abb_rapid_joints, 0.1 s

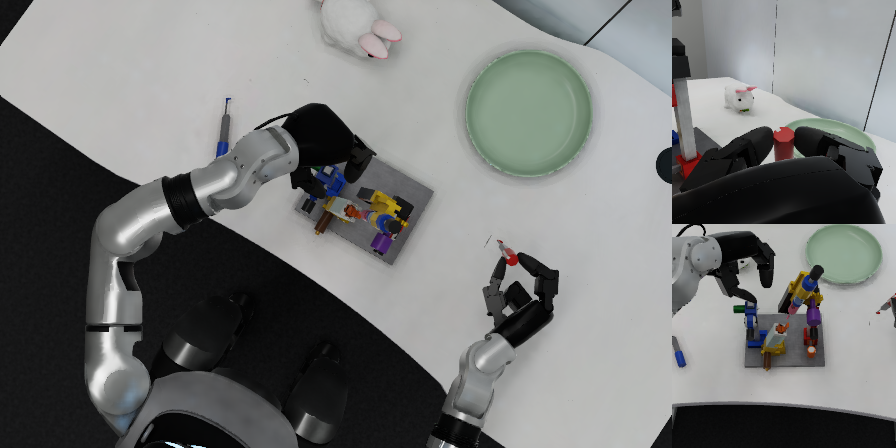R joints -19 -42 16 14 46 12 -32, 402 -221 134, 74 67 -7, 68 -73 7, 16, tips -9 63 132, -10 88 130, -47 33 64. L joints -80 45 -62 21 -15 20 -35, 365 46 220, -34 -37 -86, 82 -56 -9, 29, tips 6 62 125, 8 100 131, 44 39 55. Camera 242 -26 1392, 6 4 -100, 50 -87 0
T_ROB_R: MoveAbsJ [-19.4,-42.1,16.4,14.0,45.6,12.1,-31.5], vmax, fine, tool0;
T_ROB_R: g_MoveTo 15.5;
T_ROB_R: Set_thumb [-9.2,63.2,132.5];
T_ROB_R: Set_index [-9.7,87.6,130.4];
T_ROB_R: Set_middle [-46.7,32.7,64.2];
T_ROB_L: MoveAbsJ [-79.8,45.1,-62.3,20.6,-15.1,20.5,-34.6], vmax, fine, tool0;
T_ROB_L: g_MoveTo 29.4;
T_ROB_L: Set_thumb [5.8,61.9,124.9];
T_ROB_L: Set_index [8.0,99.8,131.5];
T_ROB_L: Set_middle [44.0,38.6,54.9];

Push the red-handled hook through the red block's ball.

T_ROB_R: MoveAbsJ [-15.8,-39.1,10.0,10.3,60.7,17.9,-30.8], vmax, fine, tool0;
T_ROB_R: g_MoveTo 0.0;
T_ROB_R: Set_index [-9.7,87.7,130.4];
T_ROB_L: g_MoveTo 35.5;
T_ROB_L: Set_thumb [5.7,62.5,124.8];
T_ROB_L: Set_index [7.9,99.3,131.3];
